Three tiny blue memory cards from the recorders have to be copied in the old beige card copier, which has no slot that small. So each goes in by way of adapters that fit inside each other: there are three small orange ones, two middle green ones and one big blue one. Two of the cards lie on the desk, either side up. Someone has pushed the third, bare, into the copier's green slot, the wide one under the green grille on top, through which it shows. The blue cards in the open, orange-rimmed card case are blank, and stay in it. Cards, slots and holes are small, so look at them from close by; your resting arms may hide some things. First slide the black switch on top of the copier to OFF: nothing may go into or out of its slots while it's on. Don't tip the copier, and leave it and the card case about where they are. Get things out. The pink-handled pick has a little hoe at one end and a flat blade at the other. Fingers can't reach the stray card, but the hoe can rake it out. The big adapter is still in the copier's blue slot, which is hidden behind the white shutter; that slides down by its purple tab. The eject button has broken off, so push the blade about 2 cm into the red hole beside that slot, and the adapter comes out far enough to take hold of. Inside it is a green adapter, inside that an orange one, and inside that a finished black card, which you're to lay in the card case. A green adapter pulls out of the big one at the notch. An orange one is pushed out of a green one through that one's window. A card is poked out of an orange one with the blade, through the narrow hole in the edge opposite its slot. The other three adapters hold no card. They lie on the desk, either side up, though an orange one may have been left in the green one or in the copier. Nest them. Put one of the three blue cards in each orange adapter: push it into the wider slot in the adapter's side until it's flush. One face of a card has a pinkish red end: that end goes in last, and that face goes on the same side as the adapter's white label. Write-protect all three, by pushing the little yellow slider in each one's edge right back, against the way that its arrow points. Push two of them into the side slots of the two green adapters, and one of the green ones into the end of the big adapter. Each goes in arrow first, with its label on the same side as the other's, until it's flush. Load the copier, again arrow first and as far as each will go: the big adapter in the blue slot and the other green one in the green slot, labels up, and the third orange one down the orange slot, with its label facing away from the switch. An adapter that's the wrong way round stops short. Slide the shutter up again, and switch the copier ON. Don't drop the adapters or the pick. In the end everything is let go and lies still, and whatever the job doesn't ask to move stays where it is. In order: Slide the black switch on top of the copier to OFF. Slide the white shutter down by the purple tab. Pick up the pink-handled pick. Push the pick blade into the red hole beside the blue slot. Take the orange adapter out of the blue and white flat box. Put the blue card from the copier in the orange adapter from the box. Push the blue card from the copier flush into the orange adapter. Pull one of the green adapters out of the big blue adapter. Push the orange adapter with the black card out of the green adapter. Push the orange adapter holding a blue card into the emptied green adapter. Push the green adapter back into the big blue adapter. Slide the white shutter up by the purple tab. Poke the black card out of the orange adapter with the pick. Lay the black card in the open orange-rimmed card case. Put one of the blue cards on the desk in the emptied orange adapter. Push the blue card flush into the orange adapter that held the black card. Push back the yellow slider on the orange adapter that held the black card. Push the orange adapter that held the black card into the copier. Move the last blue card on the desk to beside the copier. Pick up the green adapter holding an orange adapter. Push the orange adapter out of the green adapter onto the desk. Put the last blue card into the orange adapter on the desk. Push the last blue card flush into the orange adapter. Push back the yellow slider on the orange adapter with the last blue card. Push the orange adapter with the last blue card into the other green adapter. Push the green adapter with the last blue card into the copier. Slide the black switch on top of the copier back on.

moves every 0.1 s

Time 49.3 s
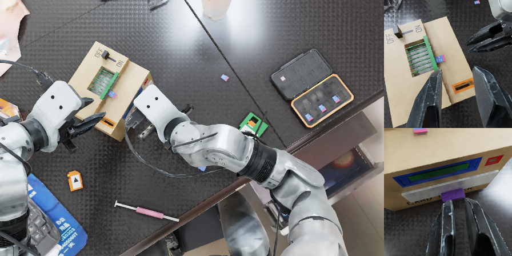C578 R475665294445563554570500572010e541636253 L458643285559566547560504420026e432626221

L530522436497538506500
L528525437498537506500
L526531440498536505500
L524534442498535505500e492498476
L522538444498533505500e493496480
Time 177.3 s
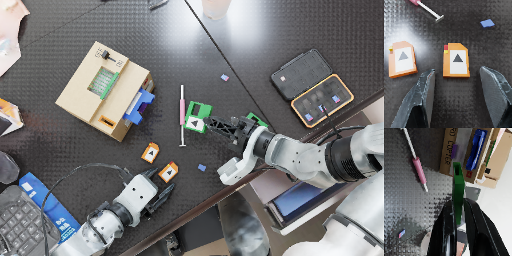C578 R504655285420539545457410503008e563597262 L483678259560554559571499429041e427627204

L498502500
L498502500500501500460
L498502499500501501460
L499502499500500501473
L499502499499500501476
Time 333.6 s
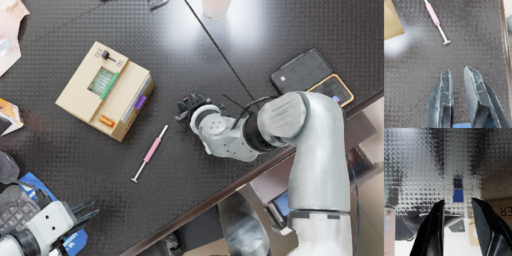C578 R495675301465572559414500449025e534603273 L453658244563565543558499418010e422594191

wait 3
R502495496
R505491492
R507488489
R508489488
R505494491e513498498
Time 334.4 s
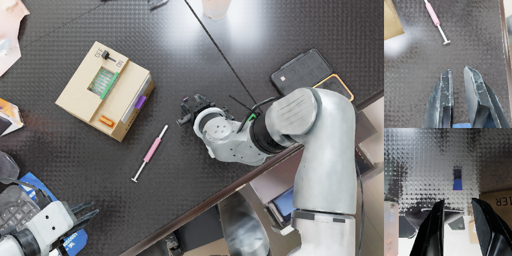C578 R497671299465572560414500449025e537600273 L453658244563565543558499418010e422594191

R502498495e510502499
R499500498
R498500498
hold
hold
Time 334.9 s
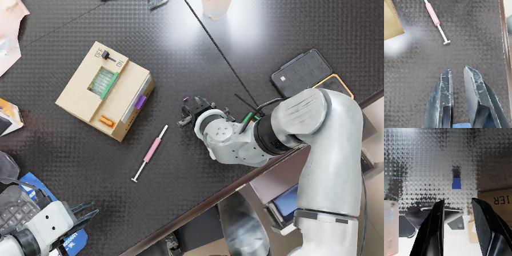C578 R497670298465572560414501448025e539600273 L453658244563565543558499418010e422594191

hold
R499501502495501498474
R497501505492500496474
R496501508487501493487
R495502509485502492500
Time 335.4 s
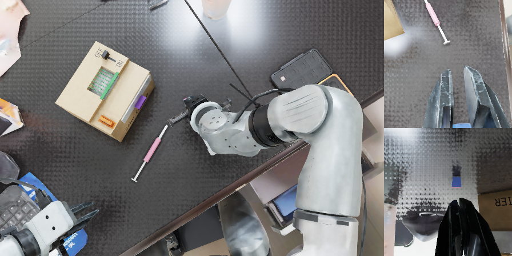C578 R496670299467577555415501448000e537597273 L453658244563565543558499418010e422594191

R495503509484502492500
R496503509483502492500
R496503510484502492500
R495503511484502492500
R496506510486503493500
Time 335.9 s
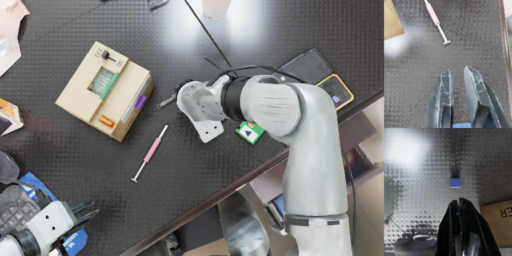C578 R492673303480592533415501447000e528594273 L453658244563565543558499418010e422594191

R497506510488503494500
R501508507493503497500
R504509503497503499500
R505505501
R503501498
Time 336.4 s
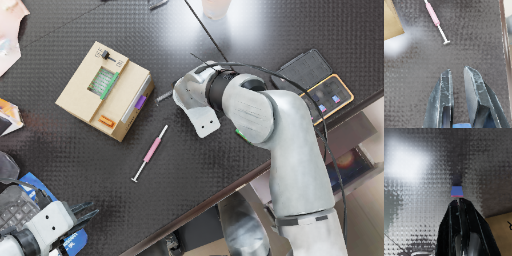C578 R493676304484595525415500448000e523598272 L453658244563565543558499418010e422594191

R504498496
R505497496
R503493497
R502489497
R501484498
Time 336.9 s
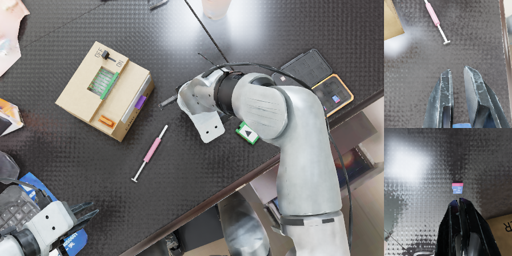C578 R495675301485595526414500448000e526596273 L453658244563565543558499418010e422594191

R500483499
R499488500
R499494500
R499497500
R499497501
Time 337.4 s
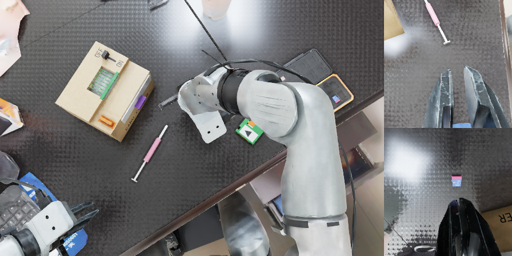C578 R495672300485595526415501448000e527593273 L453658244563565543558499418010e422594191

R499497502
R499497502
R498497502
R498497502
R498497502
R498497502
R498497502
R499498502
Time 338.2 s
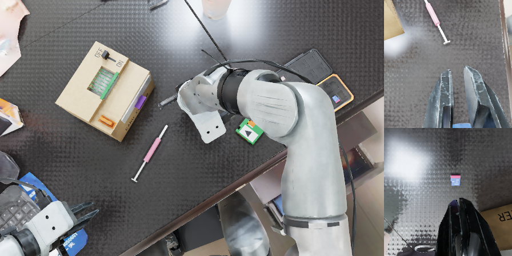C578 R495671300484595526414500448000e527592273 L453658244563565543558499418010e422594191

R500499502
hold
hold
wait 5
R502495500499503500500
R503491499498506500500
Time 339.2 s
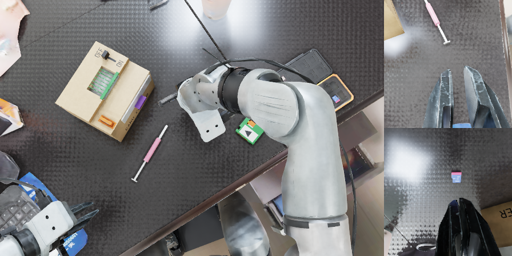C578 R495671301484595526414500450000e527592273 L453658244563565543558499418010e422594191

R508493496495517500500
R512498492491526501500
R516501490488536503500
R518502490487542503500
R518502488486545504500
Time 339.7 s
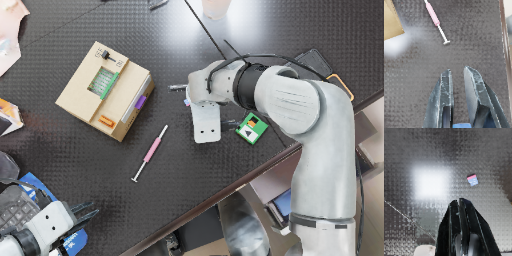C578 R502669300494598519400495496000e533591273 L453658244563565543558499418010e422594191

R518502488486546504500
R519502488486546505500
R518503488487546506500
R518502489488547507500
R517502488489547508500
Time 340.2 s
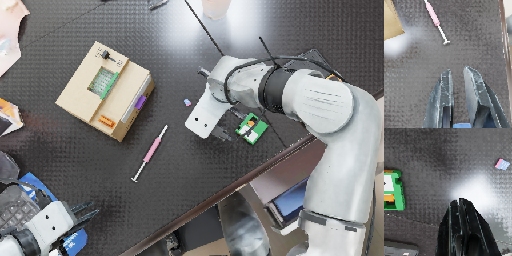C578 R512669296495600505422493562000e542592272 L453658244563565543558499418010e422594191

R517502488490546510500
R517503488491546511500
R516502490494546512500
R515502490495546513500
R515501489497545514500
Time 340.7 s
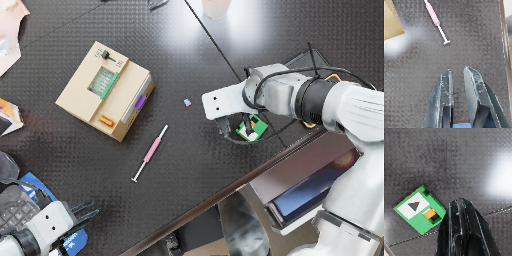C578 R522670293481598504484493598000e554593267 L453658244563565543558499418010e422594191

R515501490498545514500
R514500490499544515500
R513501490499544515500
R511501492499539514500
R507500494500534513500
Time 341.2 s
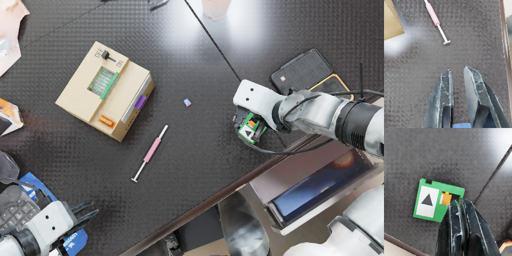C578 R531672290470593520549497587000e564593260 L453658244563565543558499418010e422594191

R502504496500522509500
R499508497500514506500
R496507498500505504500
R497503498500502502500
R499500499
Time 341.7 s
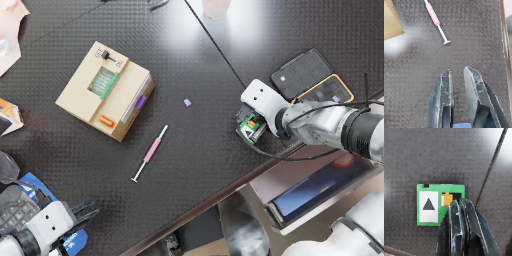C578 R532673290468591526563500578000e566594258 L453658244563565543558499418010e422594191

R499501497
R498501497
R498501497
R499501497
R498501497
R498501497
R499501497
R499501497
R498501497
R499501497
R499501497
R498501497
R499501497
R499501497
R499501497
R499501497
R499501497
R499501497
R498500498
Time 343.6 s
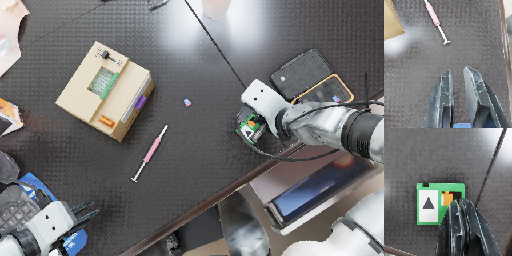C578 R532674289468591526563500578000e566594258 L453658244563565543558499418010e422594191

hold
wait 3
R501502499
R501504499500501500500
R501505500
R500505501501502500500
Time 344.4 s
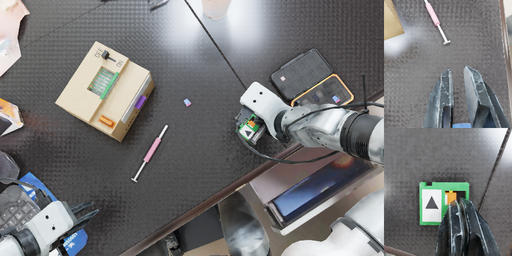C578 R531675289468591526563501577000e566595258 L453658244563565543558499418010e422594191

R501504502
R501502501
hold
hold
hold
R501503500
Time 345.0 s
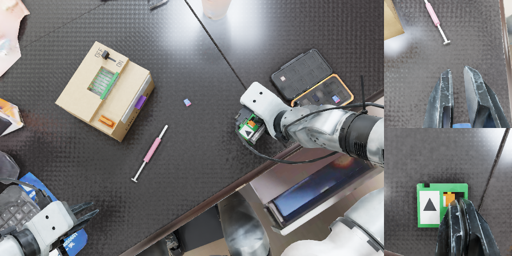C578 R531675289468591527564500577000e566595259 L453658244563565543558499418010e422594191

R501505500
R502506501
R502506502
R502506502
R503506502
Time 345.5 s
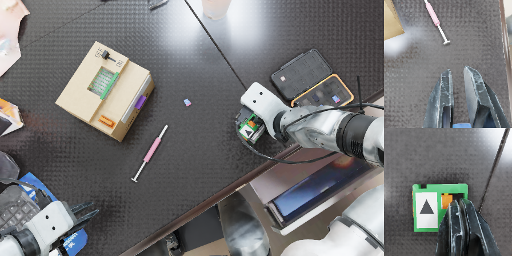C578 R532677290468591527565500576000e565597259 L453658244563565543558499418010e422594191

R502504501
R503503500
R502502499
R502502499
R502502499
R502502499
R502502499
R502501499
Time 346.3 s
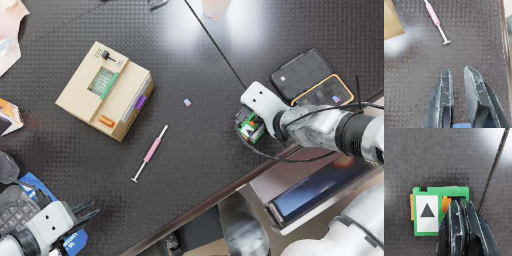C578 R532678290468591527565500576000e565597260 L453658244563565543558499418010e422594191

R502501499
R502501499
R502501499
R502501499
R502501499
R502501499
R502501499
R502501499
R502501499
R501501499
R500501498499500500514
R499500497499500500509
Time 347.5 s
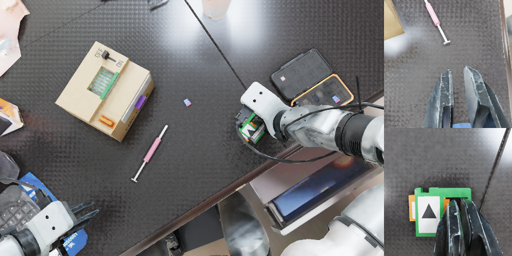C578 R532678290467591527564501577005e565597259 L453658244563565543558499418010e422594191

R499500497500500500506
R499500498
R500495499
R500490500
R499485501
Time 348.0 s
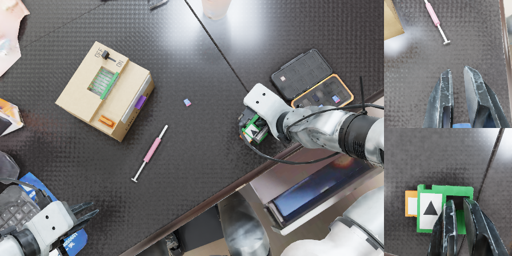C578 R534677289471592526565499576008e566596259 L453658244563565543558499418010e422594191

R494482504
R493487503
R492492503501499503500
R491495503501500503500
R491495504501500503500
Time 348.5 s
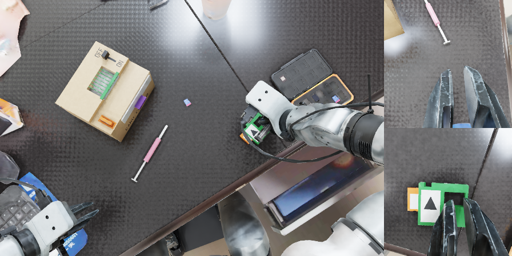C578 R535675289471592526565499576008e567594258 L453658244563565543558499418010e422594191

R492495504501500503500
R491494504501500503500
R491494504502500504500
R491495504502500504500
R491495504502500504500
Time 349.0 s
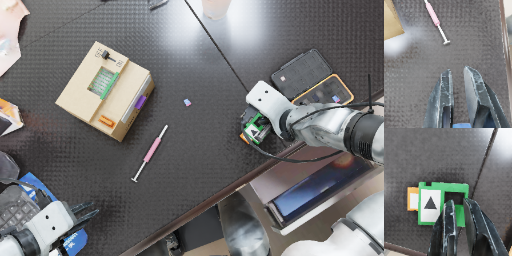C578 R535674289471592526565499576008e567594258 L453658244563565543558499418010e422594191

R491495504501500503500
R492495504501500503500
R491495504501500503500
R491495504502500503500
R491495504502500503500
R491495504502500503500
R491495504502500503500
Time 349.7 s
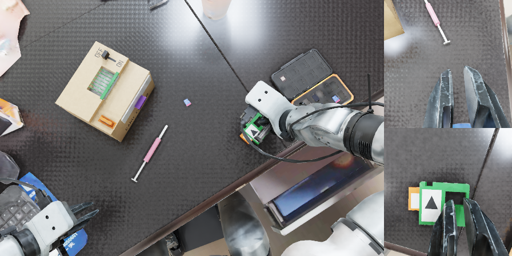C578 R535675289471592525565499576008e567594258 L453658244563565543558499418010e422594191

R491495504501500504500
R491495504501500504500
R492495505502500503500
R492495505502500503500
R492495505502500503500
R491495505502500503500
R492495505502500503500
R491495505502500503500
R492495505502500503500
R492495505502500503500
R492495504502500503500
R492495504502500503500
R492495505502500503500
R492495505502500503500
R492495505502500503500
R491495504501500504500
R492495504501500503500
R492495505502500503500
R492495505502500503500
R492495505502500503500
R492495505502500503500
R492495505502500503500
R492495504502500503500
R492495505502500504500
R491495504502500504500
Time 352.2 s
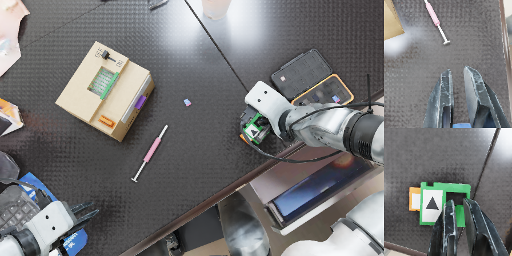C578 R534675289471592525564499576008e567594258 L453658244563565543558499418010e422594191

R492495505502500503500
R493495505502500503500
R493495504501500503500
R492495504501500503500
R493495505502500503500
R493495505502500503500
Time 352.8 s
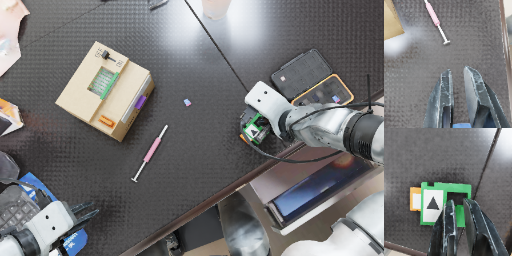C578 R534675288471592525564500577008e567594258 L453658244563565543558499418010e422594191

R492495505502500503500
R493495505502500503500
R493495505502500503500
R493495505502500503500
R493495505502500503500
R493495505502500503500
R494495504
R495496503
R497498502
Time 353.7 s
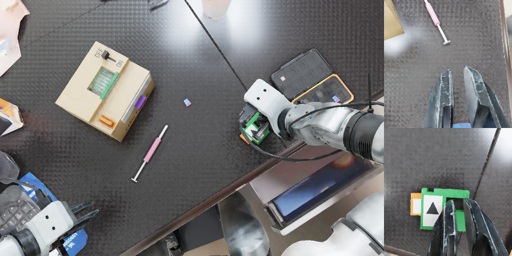C578 R533674290469591527564499577008e567594258 L453658244563565543558499418010e422594191

R498499501
R498499500
R497493500
R497487500
R500484495505501506500
R502486490509502512500
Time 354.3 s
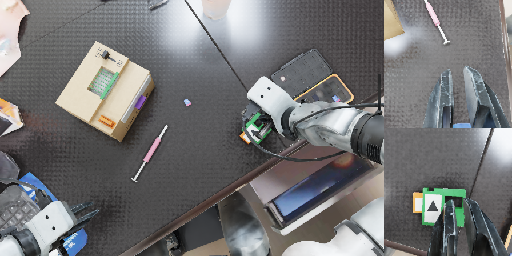C578 R534670289466589530566500575008e568592255 L453658244563565543558499418010e422594191

R503492486518502520540
R501498484523501525540
R500500486524501525540
R499499491523501524529
R500502496516501515517
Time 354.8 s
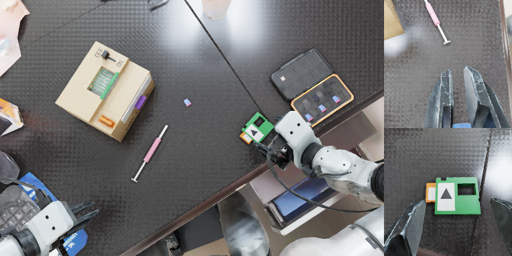C578 R536671283445566551569502572063e573599250 L453658244563565543558499418010e422594191

R501507499509500507506
R502505501504500501500
R503505497
R503503496
R502503494
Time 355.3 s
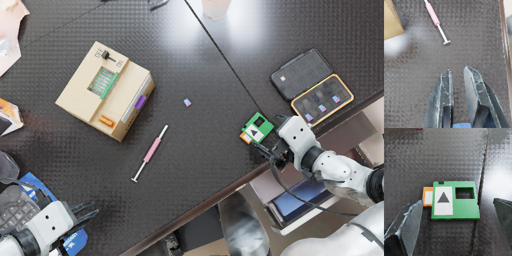C578 R535672284441557557569500572069e572605250 L453658244563565543558499418010e422594191

R502503494
R502503494
R502503495
R503503495
R502503495
R502503495
R502503495
R503503495
R503503495
R502503495
R502503496
R502502496
R502502496
R502502496
R502502496
R502502496
R502502496
R502502496
R502502496
R502502496
R502502496
R501502497
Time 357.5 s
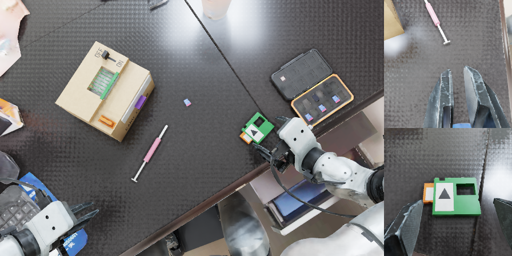C578 R536673283441558557569500572069e572605250 L453658244563565543558499418010e422594191

R502505497
R504509496
R503511497
R502510500
R501509502
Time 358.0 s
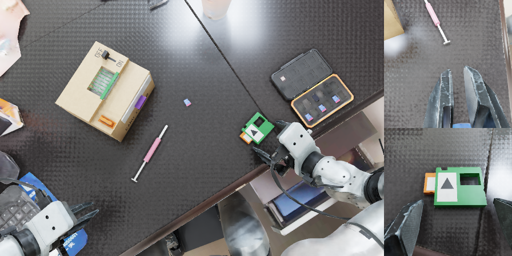C578 R537676281441558556569500573069e572608250 L453658244563565543558499418010e422594191

R501509502
R502505502
R501502502
R502502501
R501502501
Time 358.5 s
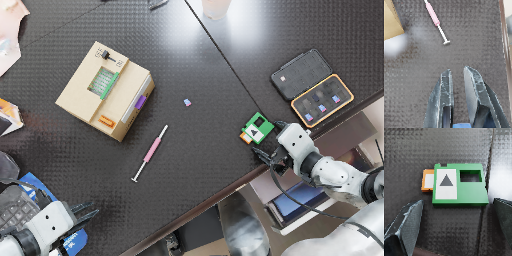C578 R537678281441558556569500573069e572610250 L453658244563565543558499418010e422594191

R501502501499501500460
R501502501499501500460
R501502501499500500460
R501502500499500500460
R501502500499501500460
